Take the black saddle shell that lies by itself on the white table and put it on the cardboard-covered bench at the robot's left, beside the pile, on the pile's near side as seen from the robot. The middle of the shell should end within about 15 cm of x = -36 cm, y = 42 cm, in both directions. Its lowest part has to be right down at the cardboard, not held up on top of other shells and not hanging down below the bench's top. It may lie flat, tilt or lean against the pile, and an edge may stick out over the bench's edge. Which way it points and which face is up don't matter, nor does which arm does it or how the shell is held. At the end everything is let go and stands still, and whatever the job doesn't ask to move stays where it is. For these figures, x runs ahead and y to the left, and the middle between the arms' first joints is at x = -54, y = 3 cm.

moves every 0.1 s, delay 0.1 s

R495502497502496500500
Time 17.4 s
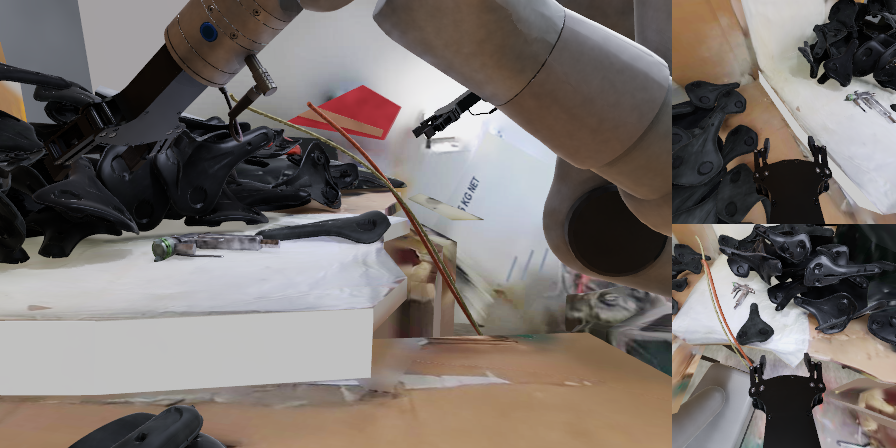C510 R544509545419558488486501599071e649481493 L448510376429558539547499588071e565505359

R490504494504492500500
R489504494504491500500e506486521
R489503494504491500500e507482525
R491507493504489499500
R489507493504489500500
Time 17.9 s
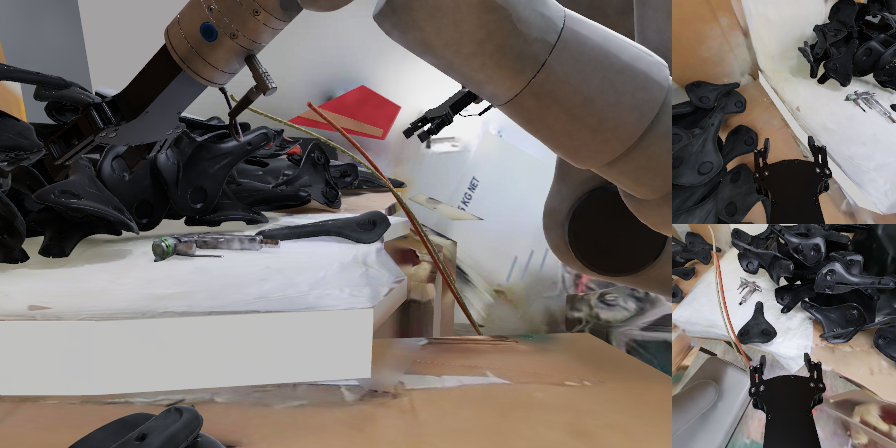C510 R539511542421559480471494595071e650477501 L448510376429558539547499588071e565505359

R490505494504491500500
R489503494504491500500e500485523
R488504493504490500500e499482527
R490507492505488499500
R491505494504491500500
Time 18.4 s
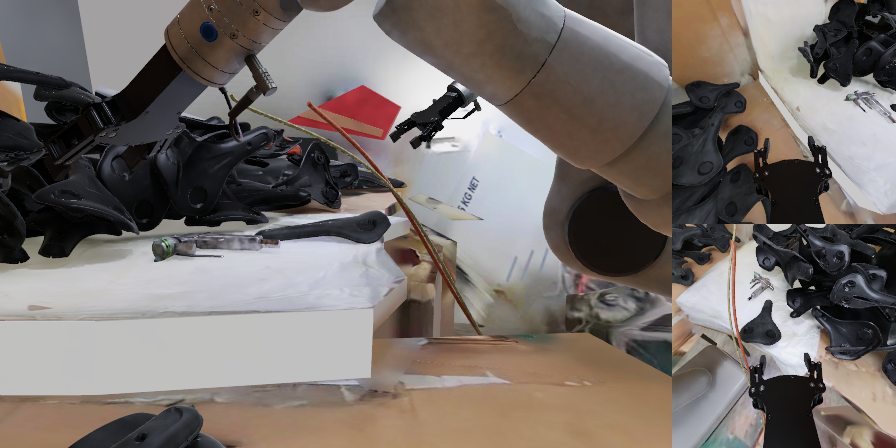C510 R534513539425560472457488589071e649472511 L448510376429558539547499588071e565505359

R490504494504491500500
R488505493505490500500e492487523
R487504493505489500500e491485526
R492505494504491500500
R491505494504491500500
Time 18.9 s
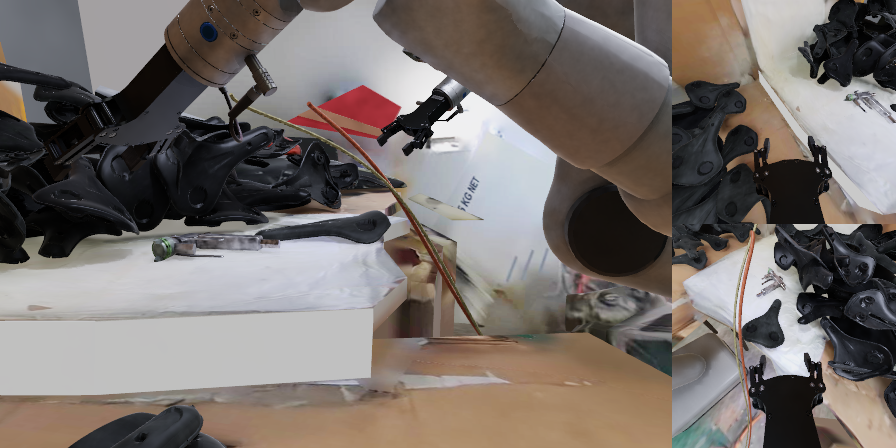C510 R528515536430562464443481580071e645468520 L448510376429558539547499588071e565505359

R489505493505489500500
R487504492506488501500e486487523
R490502494504491501500e490487519
R492504494504491500500
R491505493505490500500
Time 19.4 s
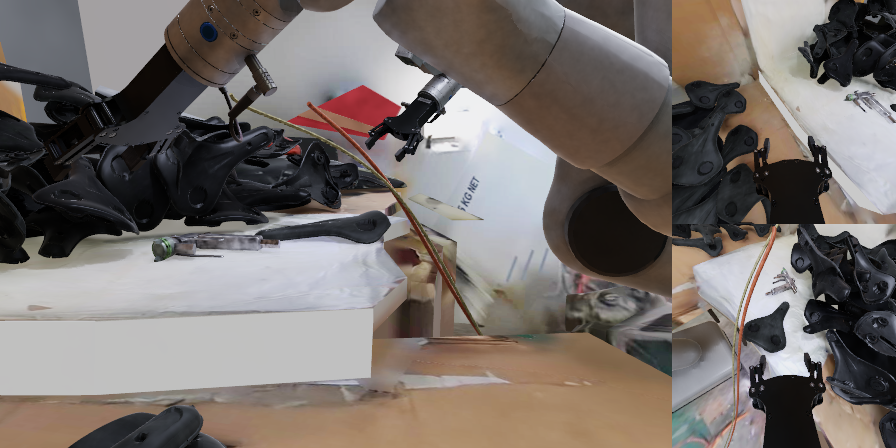C510 R524517533436564458431474567071e639464529 L448510376429558539547499588071e565505359

R488504492506489500500
R490502495504492500500
R490502495504491501500
R489504494506489501500
R488504493507488501500e479484519
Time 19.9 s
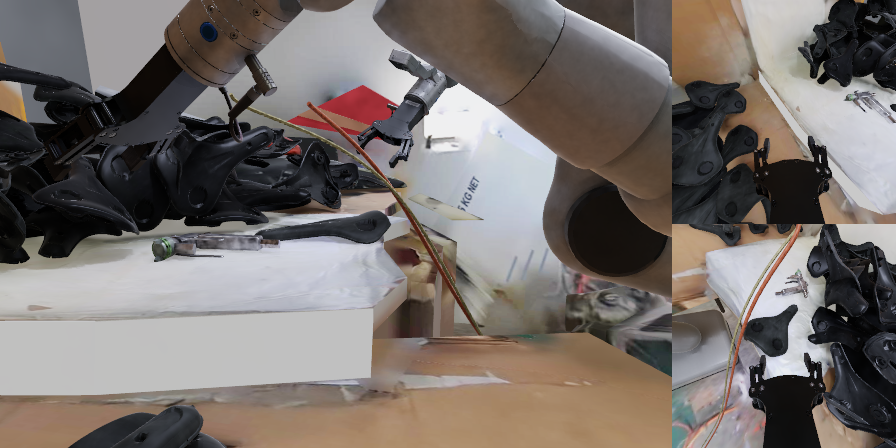C510 R519520529443567453420470552071e632461536 L448510376429558539547499588071e565505359

R491501496504492501500e486487513
R492502496504492501500
R490504493505490501500
R488504493507488501500
R488503494507487502500
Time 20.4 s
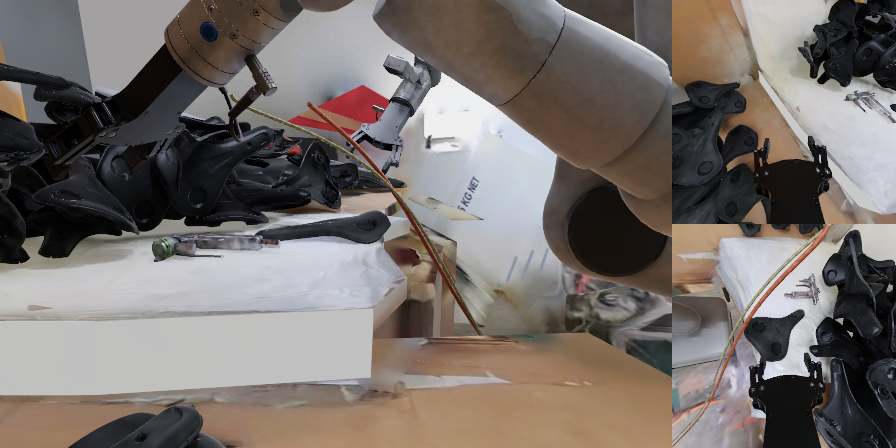C510 R515522526451571449413465535071e624456543 L448510376429558539547499588071e565505359

R487502493507487503500
R487501494507488502500
R486499494507488503500
R485498493507487504500
R486499492506488504500
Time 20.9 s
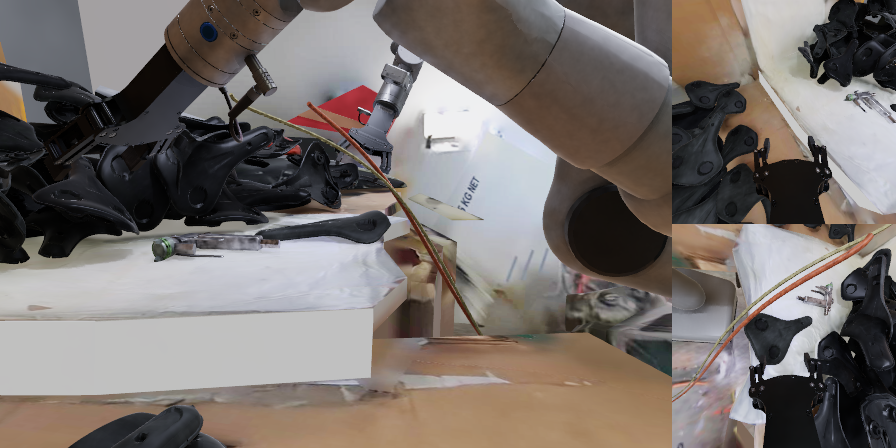C510 R511525522461576448409460510071e614455547 L448510376429558539547499588071e565505359

R485499491506488504500
R486500490506486504500
R488499491504489503500
R488500491505489503500e482504501
R489503490507486504500e480502502
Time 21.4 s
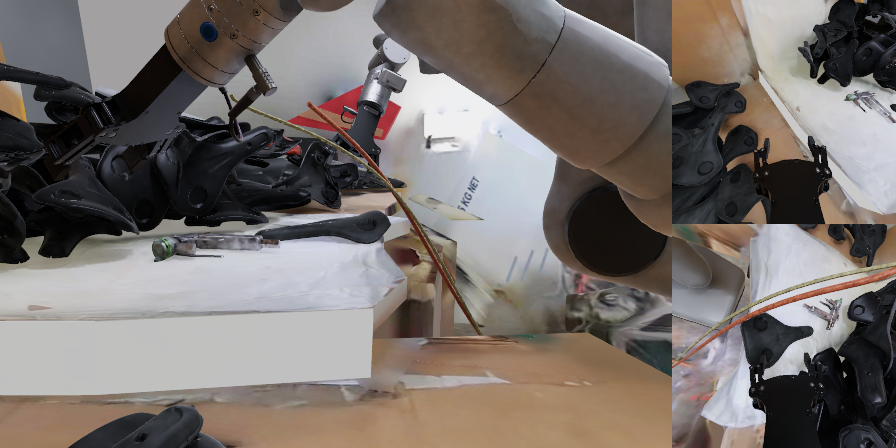C510 R506527517470581449412456483071e604464545 L448510376429558539547499588071e565505359

R490500494506489503500
R490499493506488503500
R490502491507484504500
R492501491504490503500e486497502
R491500492504490503500e485493503
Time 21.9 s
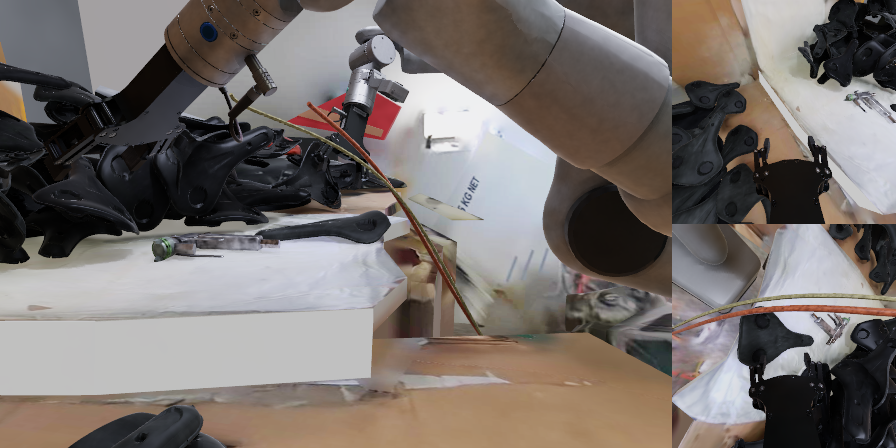C510 R502529514477584452420455460071e597466545 L448510376429558539547499588071e565505359

R493502495508485503500
R489501491508482504500
R489502487507481504500
R488502488507481504500e476497498
R488503488507481504500e475493499
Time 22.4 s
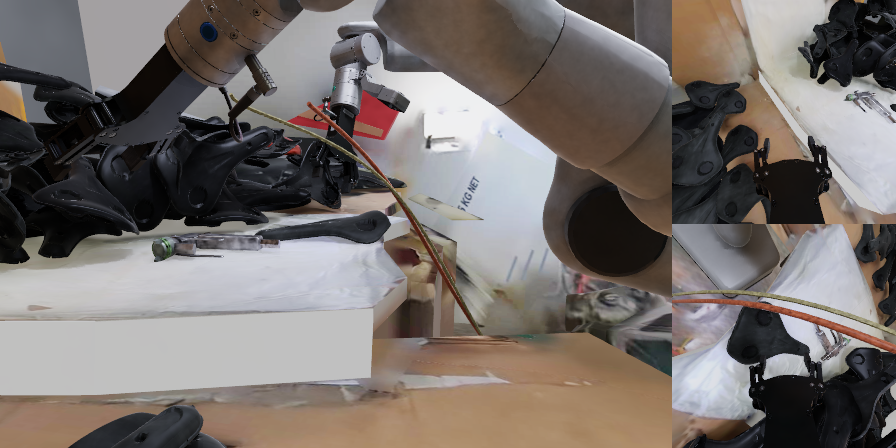C510 R499531510485589457438458434071e588467544 L448510376429558539547499588071e565505359

R487501492508481504500
R487501491508482503500
R487503491508482502500
R487503491507481501500e471493494
R487503492507481500500e469489494
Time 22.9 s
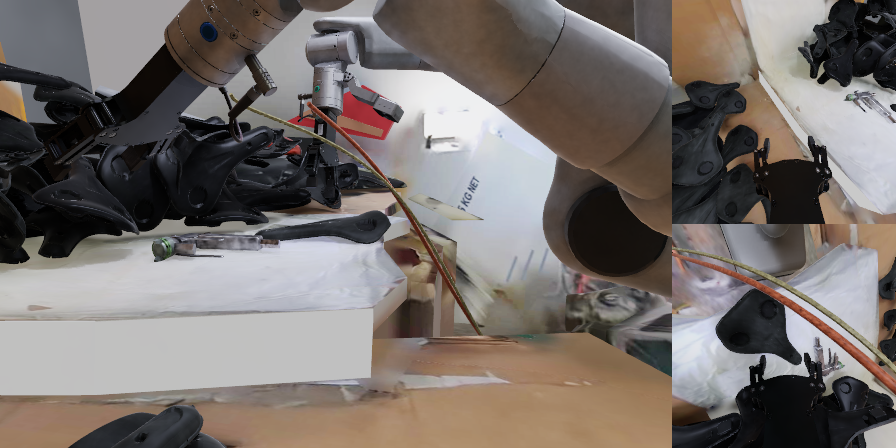C510 R494534505496595468469468411071e574465541 L448510376429558539547499588071e565505359

R486501497508482500500
R489500497505489500500
R491501496504491499500
R492502498506489499500
R488498504508488500500
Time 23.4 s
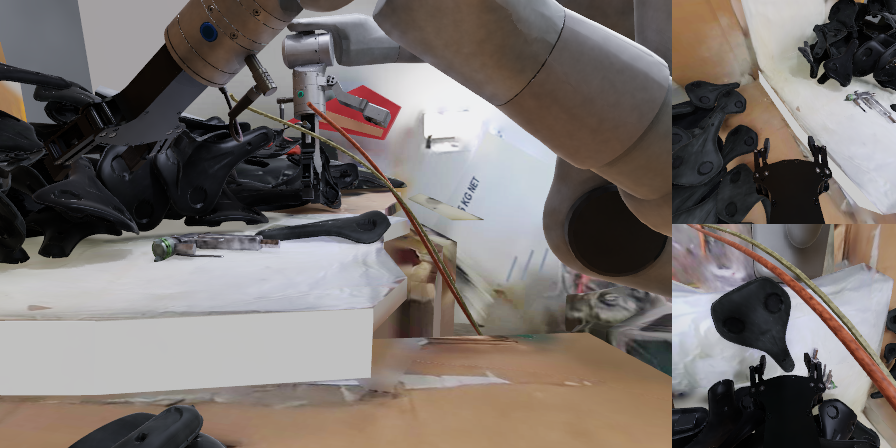C510 R491537503504597476488476404071e563459539 L448510376429558539547499588071e565505359

R490495502504493500500
R491496502504494499500
R492499501505493499500
R491499500506491499500
R492499499504492499500e477474484
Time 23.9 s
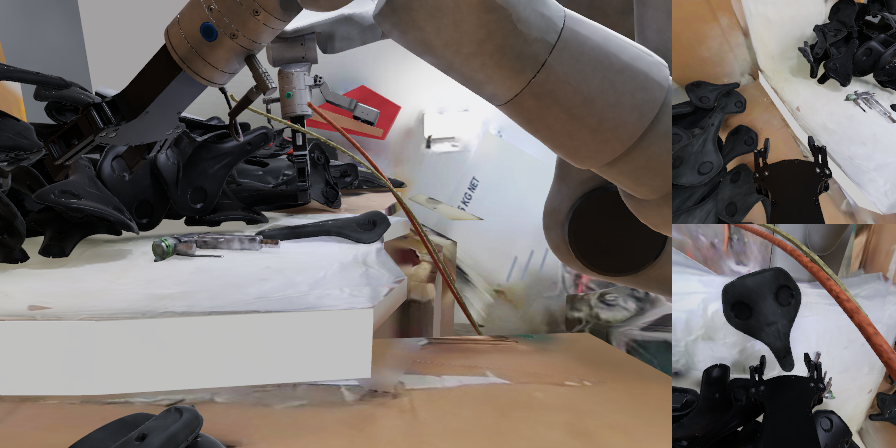C510 R487537504509598485501484401071e551444536 L448510376429558539547499588071e565505359

R493499500504494499500
R492498501505495499500
R495500499504494498500e482484483
R495500499504494498500
R493499500504495499500
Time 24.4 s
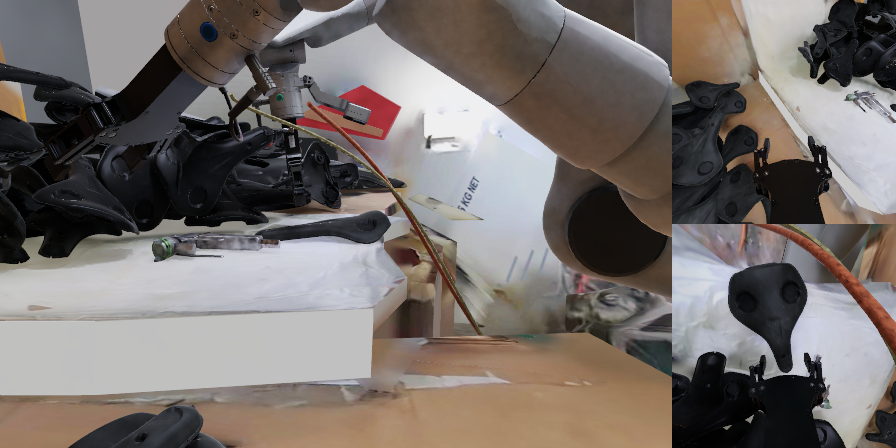C510 R485538503514599492511490401071e542435529 L448510376429558539547499588071e565505359

R495500499504495498500
R496501499504494498500e485487479
R496499499503495499500
R495499499503496499500
R496500499504496498500
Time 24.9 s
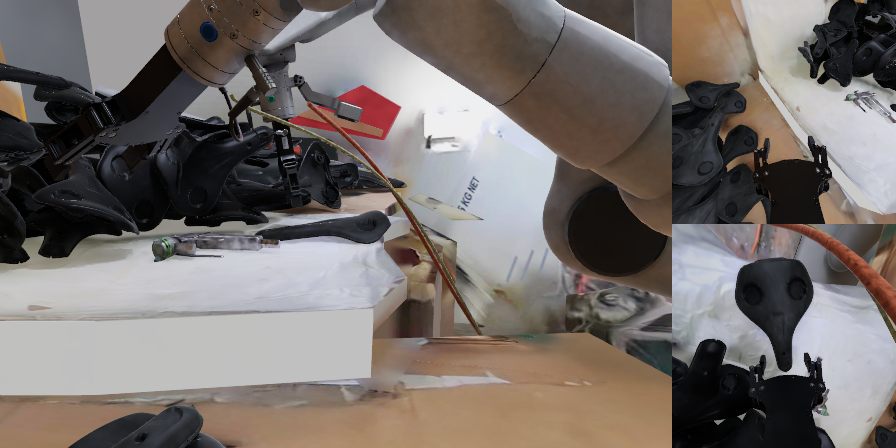C510 R483538503517599499520495402071e535430520 L448510376429558539547499588071e565505359

R496501498504495498500
R496500498504494498500
R497500499503496498500
R498500499502498499500
hold
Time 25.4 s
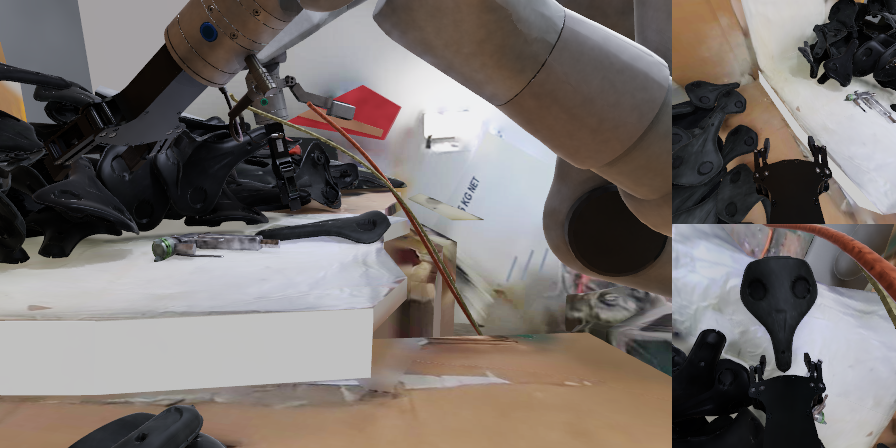C510 R482539502520598505526499403071e531429513 L448510376429558539547499588071e565505359

hold
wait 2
R501505501
R502511502
R504516502
R504512500
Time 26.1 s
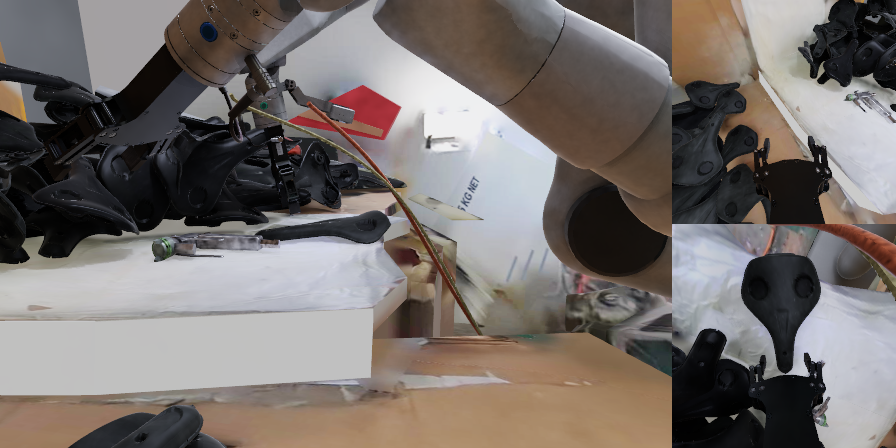C510 R481541503520598506526500404071e531430512 L448510376429558539547499588071e565505359

R504512500e502512505
R503514501e503514506
R505517501
R505516501
R504515500
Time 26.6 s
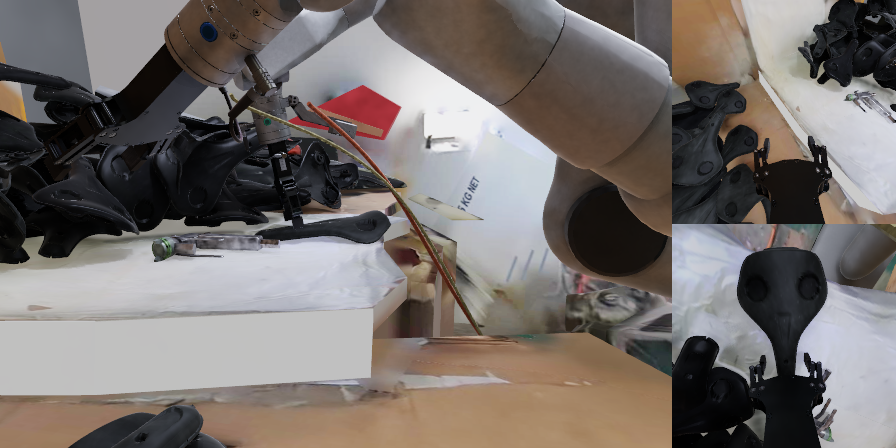C510 R483547503520598506527500404071e531435513 L448510376429558539547499588071e565505359

R503514500
R502510500
R502508499
R502507499
R502505499501500500460
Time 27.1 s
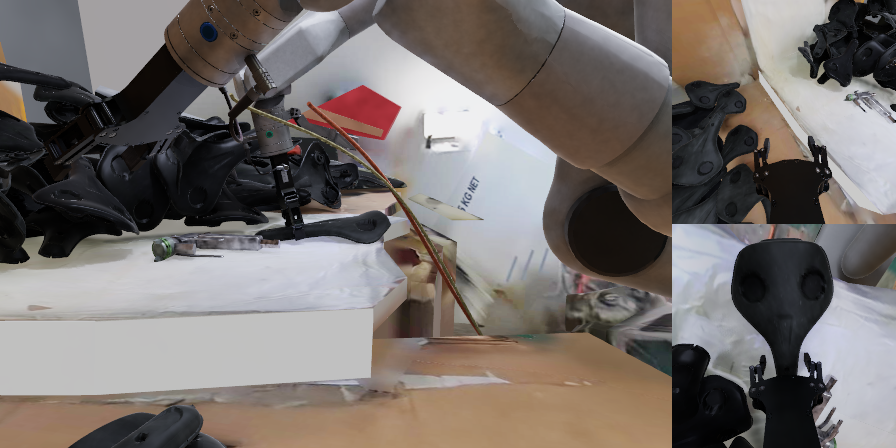C510 R483552503520598505526500404071e531439513 L448510376429558539547499588071e565505359

R501502500501500500460
R501501499500500500460
R501501500500500500460
R501501500500500500460
R501501500500500500460
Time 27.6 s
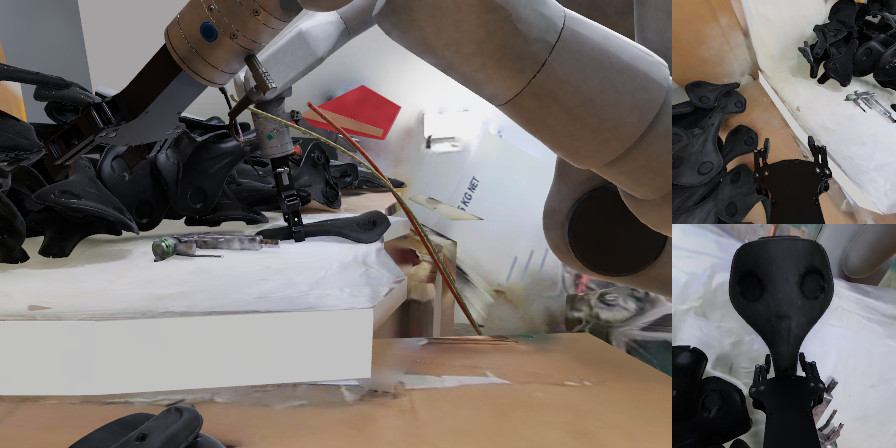C510 R483553503520598506526501403054e531439512 L448510376429558539547499588071e565505359

R500494500
R499487501
R494478508502496501490
R489474513504492502490
R492482509502495501490
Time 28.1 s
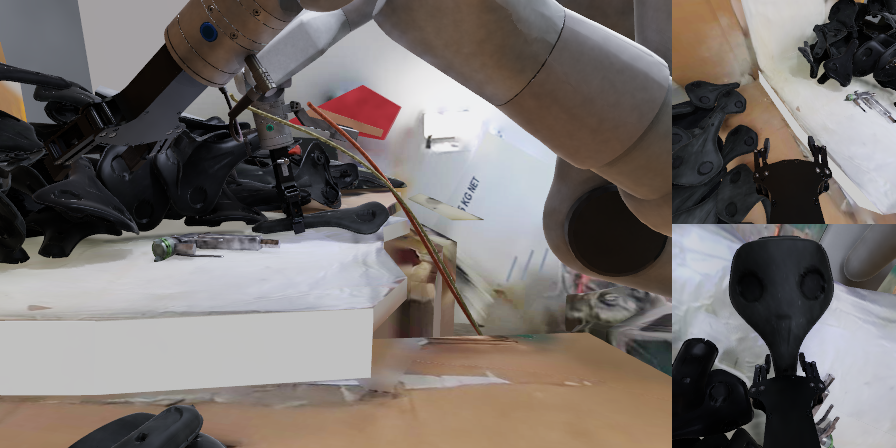C510 R482546506519598510532504405054e531436513 L448510376429558539547499588071e565505359

R497492503
R500499502
R500499502
R500499502
R500499502
hold
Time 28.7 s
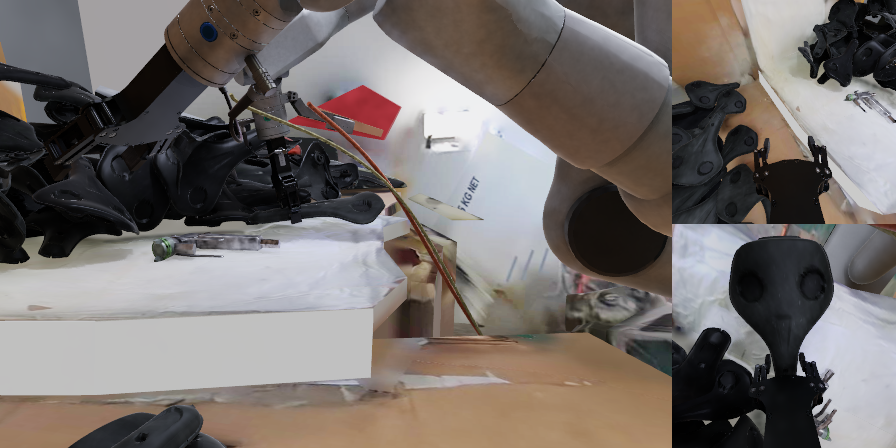C510 R481544506518598510533504406054e531433514 L448510376429558539547499588071e565505359

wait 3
R501492505502499502490
R502484510503497503490
R504475515504495505490
R506469519506494506490
R510463521506495508490
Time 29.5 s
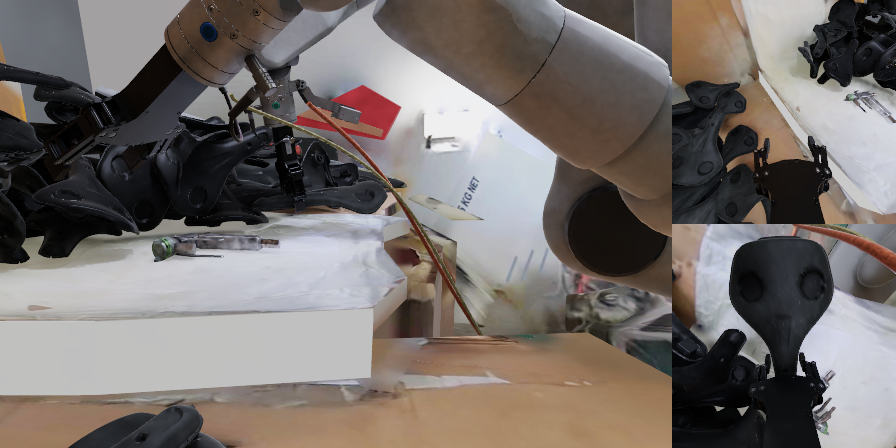C510 R484536512512598518539512409054e537425520 L448510376429558539547499588071e565505359

R511460521506496509490
R515455522506497511490e539469533
R516451521506498513490e546473535
R521449511503503513490
R523447503501507512490
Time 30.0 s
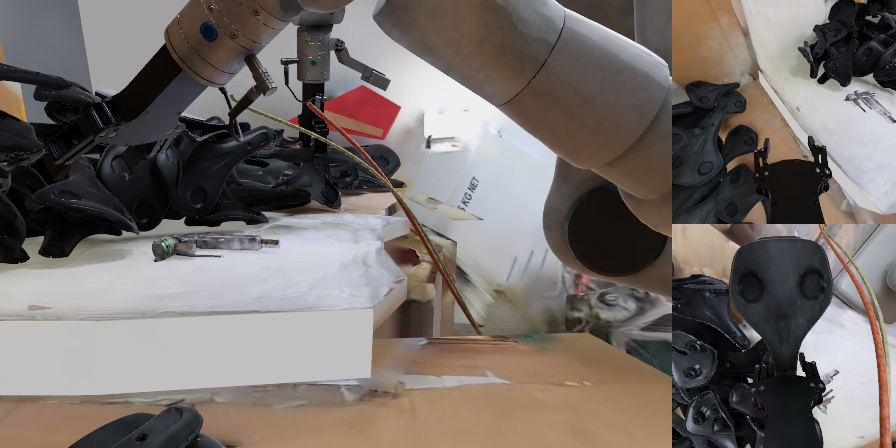C510 R492517521496596529539528412054e552411533 L448510376429558539547499588071e565505359

R526451490497511509490e545481519
R528456478493514507490e542489517
R518472478493510505490
R507483487496506503490
R505490490497505502490
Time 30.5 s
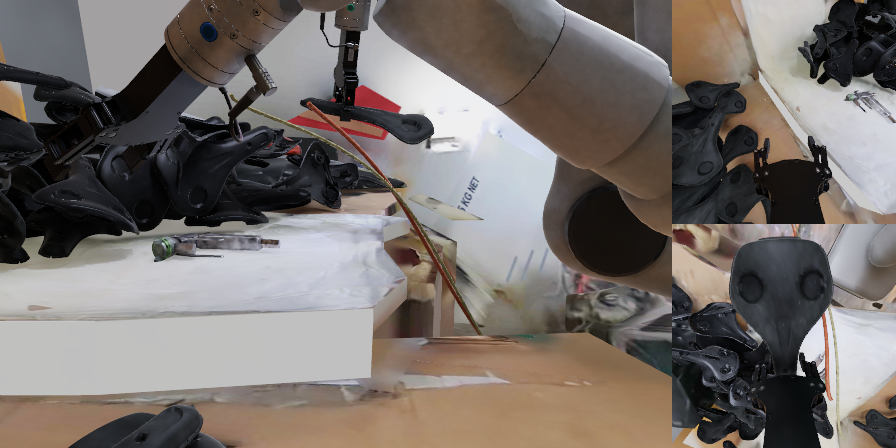C510 R504499515490597523518525405054e570402540 L448510376429558539547499588071e565505359

R506492490497505501490e507507507
R506492489497505501490e507509508
R506494488496505501490
R506495490497504501490
R504494490497504501490
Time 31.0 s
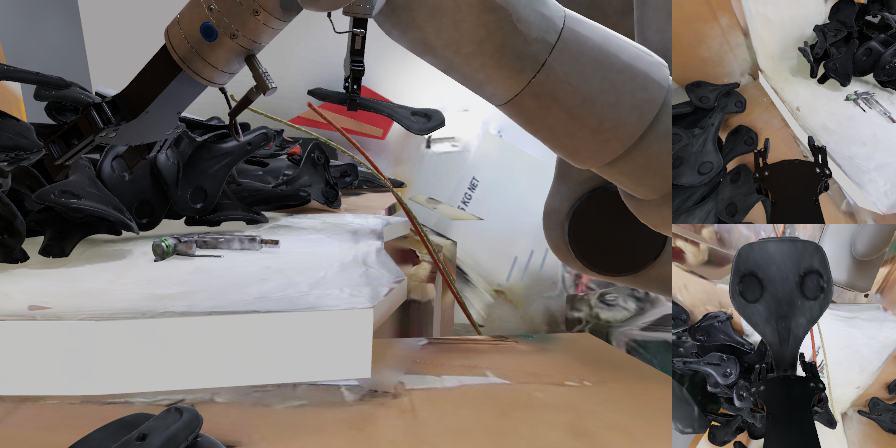C510 R508495509491598518508519402054e573403541 L448510376429558539547499588071e565505359

R505495489497505500490
R505495488497506500490
R505495487498506501490
R505495487498505501490
R506495488498505500490e501500500
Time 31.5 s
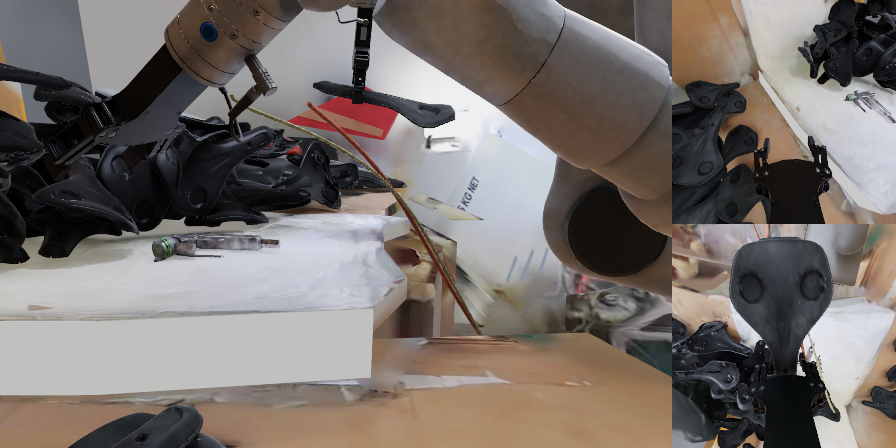C510 R511493503492599514498513401054e574401541 L448510376429558539547499588071e565505359

R505496488497505500490e499500500
R504498485496505500490
R504498485497506499490
R503498485498506499490
R503498486498505500490
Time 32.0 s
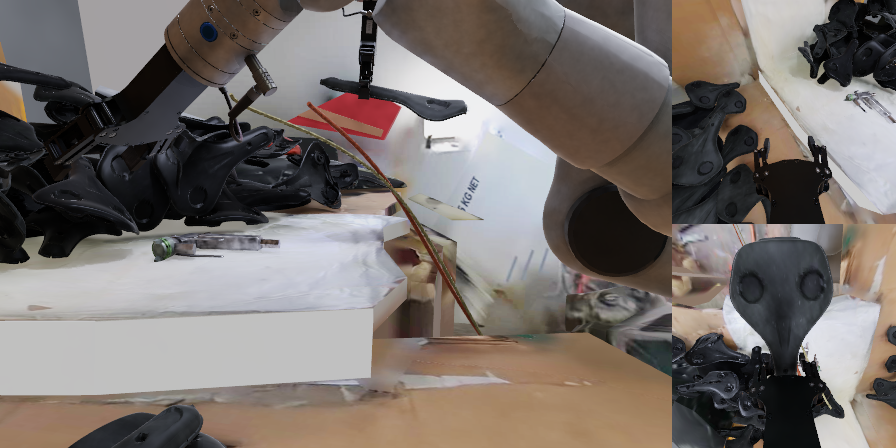C510 R513492497495599509488509401054e574399540 L448510376429558539547499588071e565505359

R503498486497505500490
R503499485497505500490
R502500484497505499490
R502500484497505499490
R501501484497506499490
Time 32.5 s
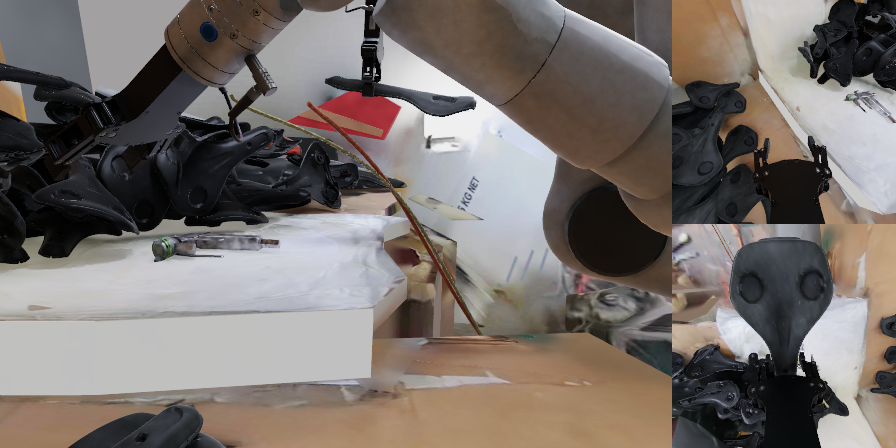C510 R515491490497600505478504402054e572398538 L448510376429558539547499588071e565505359

R501501484497506499490
R502502485498505499490
R501503485498505499490
R501504484497505498490
R500504484497505498490
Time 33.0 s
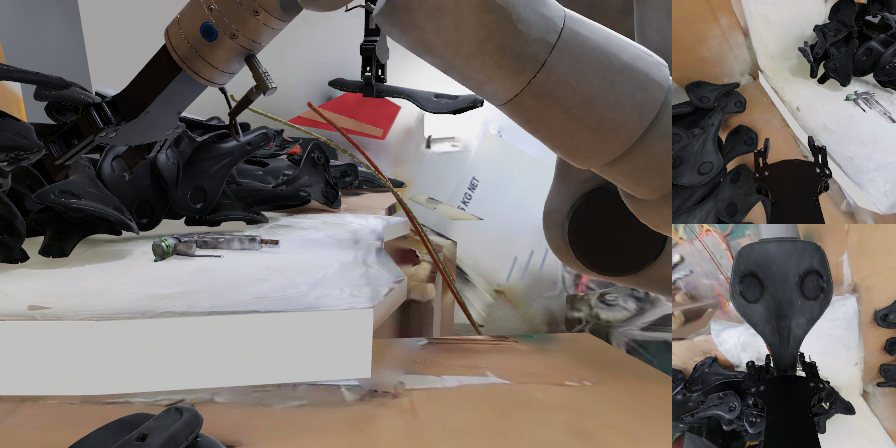C510 R516492482499600500468500405054e569397536 L448510376429558539547499588071e565505359

R499504485497506499490
R500504485497506499490
R500504486497505498490
R499505486497504498490
R498506486497505498490
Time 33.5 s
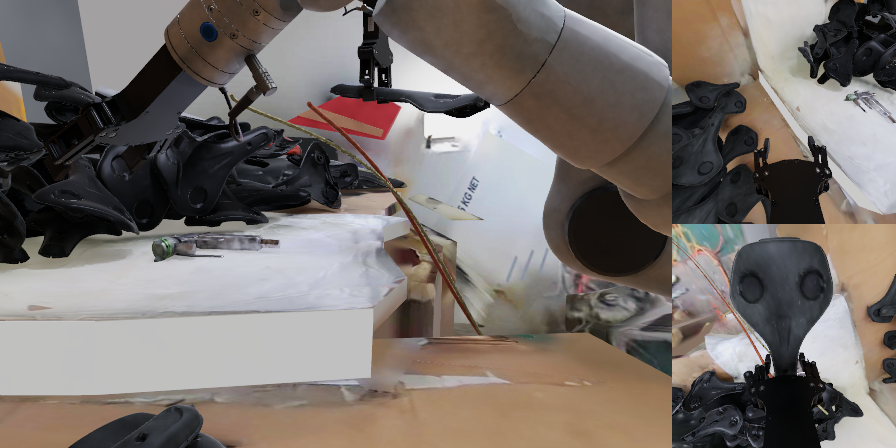C510 R516494476502600495458496409054e565397534 L448510376429558539547499588071e565505359

R499506485497506498490
R499506485498506499490
R499506484498505499490
R499506485497505498490
R498507486497505498490
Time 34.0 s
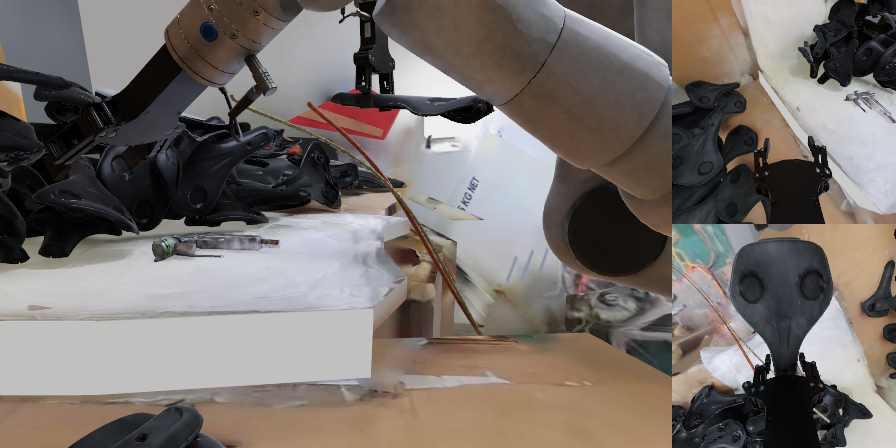C510 R516497468505599489448493415054e559397531 L448510376429558539547499588071e565505359

R498507486497505498490
R498507485497505498490
R498507485497506498490
R498507484498506498490
R499507485498505498490
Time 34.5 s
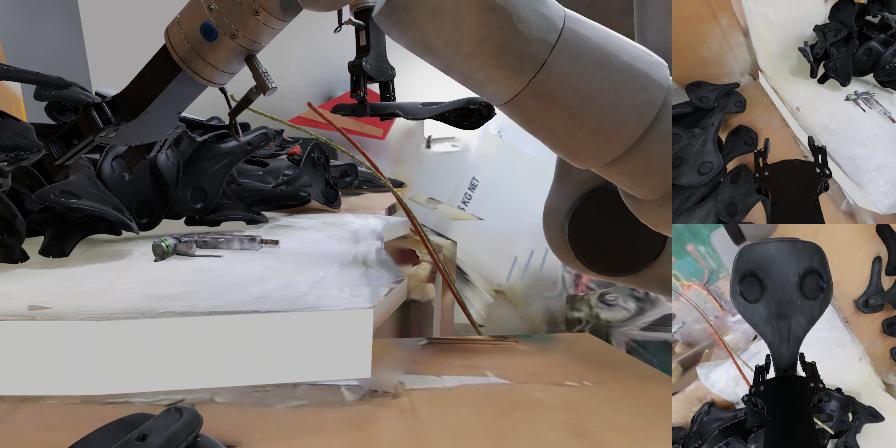C510 R515500462506599484439491421054e555399530 L448510376429558539547499588071e565505359

R499505490498502499490e493509500
R499505490498503499490e493510501
R499506487497505498490
R499507485497506498490
R499508485498505498490
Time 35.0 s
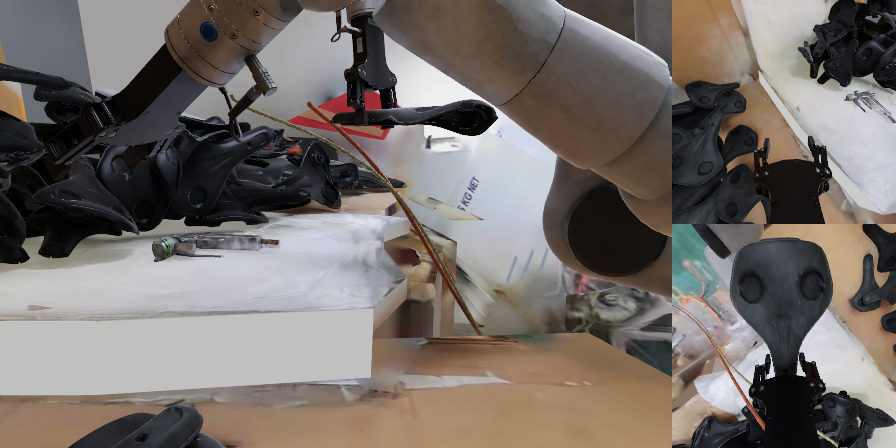C510 R514503457508598480433490426054e552403528 L448510376429558539547499588071e565505359

R499508485498505498490
R499508485497505498490
R499505489498503498490
R499505489498503498490
R499506487498505498490
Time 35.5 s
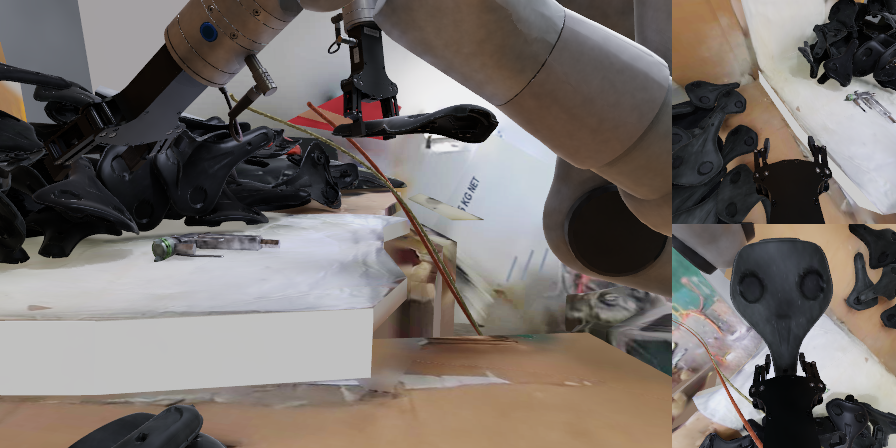C510 R514506450510596475426490433054e547406526 L448510376429558539547499588071e565505359

R500508485498505498490
R500508485497505498490e492514499
R500508485497505498490e492515499
R500508485497505498490
R500507487498504498490
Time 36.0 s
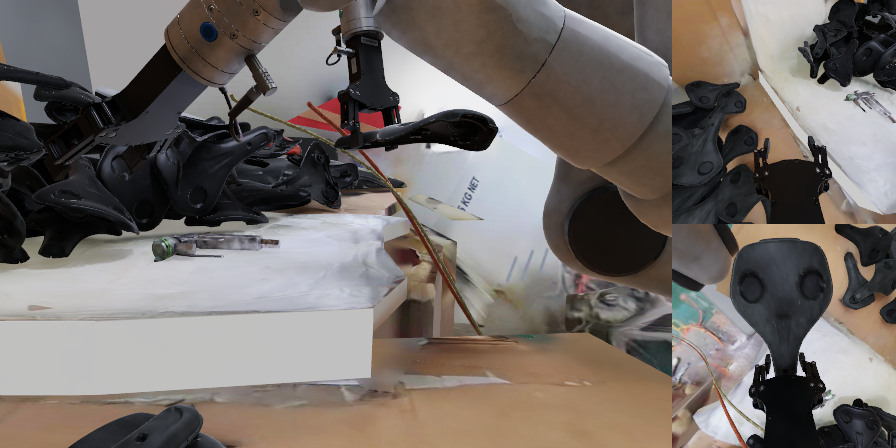C510 R514510445510595471420490440054e544410525 L448510376429558539547499588071e565505359

R501507486498504498490
R501507485498505498490
R502507485498504498490
R502507485498504498490
R502508485498505498490
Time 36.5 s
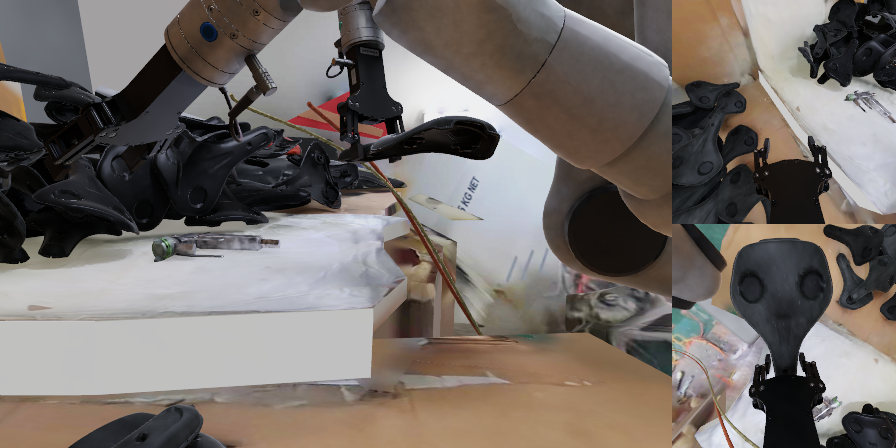C510 R514513439511594467415492447054e541414523 L448510376429558539547499588071e565505359

R502508485497505498490e493516498
R502508484497504498490e494516498
R501505488498503498490
R502505489499503498490
R502506487498503498490
